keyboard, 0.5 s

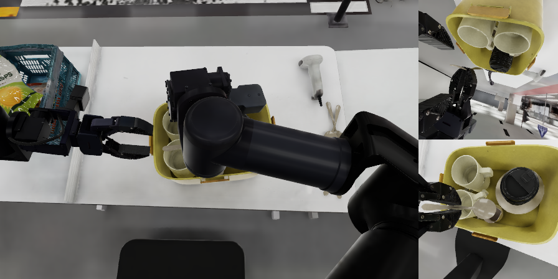R -75 615 218, -17 99 -4, 23 0 -97, 8. L -165 588 215, 96 29 -3, 29 -93 25, 82. Camera 845, -5 94 35, 100 5 0

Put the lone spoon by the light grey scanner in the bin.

R> x8 L> d29 f10 s1
